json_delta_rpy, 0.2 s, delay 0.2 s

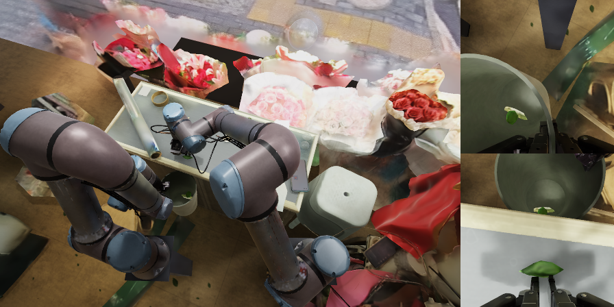R 455 205 14, 0 0 -100, 20 98 0, 12. L 289 330 -77, 0 -7 -100, -18 98 -7, 5. Camera -81 -23 1033, 46 3 -89, 2 -100 -2

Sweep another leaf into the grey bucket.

{"right": {"position": {"x": -19.0, "y": 7.3, "z": -0.5}, "rotation": {"roll": 0.4, "pitch": -0.1, "yaw": -0.8}}, "left": {"grip": 0.01}}
